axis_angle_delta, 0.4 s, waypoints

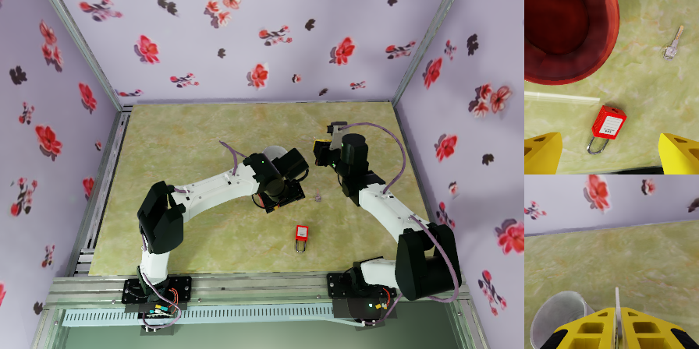R 391 -195 190, 85 34 -39, 24 -93 -28, 3. L 223 -85 128, 12 -30 -95, 26 -91 32, 64. Camera -162 -8 947, 51 -1 -86, -2 -100 0

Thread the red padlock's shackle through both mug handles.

right position: 0.3 -5.7 -0.6; rotation: -0.93 -0.07 -0.37 11.2; gripper: 0.0
left position: -5.8 -4.8 -4.4; rotation: 0.64 -0.27 -0.72 30.8; gripper: 6.5
